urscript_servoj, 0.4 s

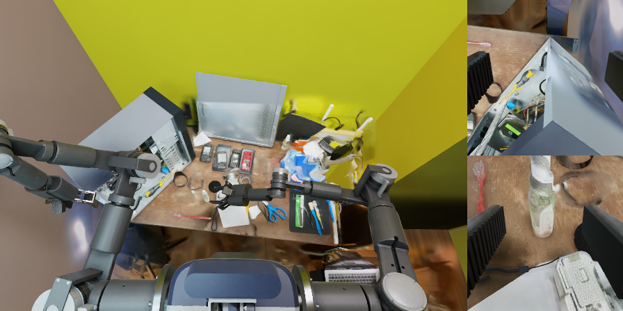R joints -28 76 7 -98 57 45 9, 395 91 108, 20 72 -66, 97 -26 0, 56. L joints -11 102 -116 -101 134 149 -60, 262 477 406, -1 -2 -100, -2 100 -2, 75. Camera 38 -2 1213, 45 1 -89, 1 -100 0
servoj([-0.4821, 1.3179, 0.1216, -1.7121, 0.9919, 0.7897, 0.1558]) # right
rq_move(65) # right
servoj([-0.1915, 1.7864, -2.0230, -1.7630, 2.3433, 2.5995, -1.0397]) # left
rq_move(0) # left

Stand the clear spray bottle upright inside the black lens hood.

servoj([-0.4875, 1.3713, 0.0850, -1.6439, 0.9714, 0.7514, 0.1652]) # right
rq_move(60) # right
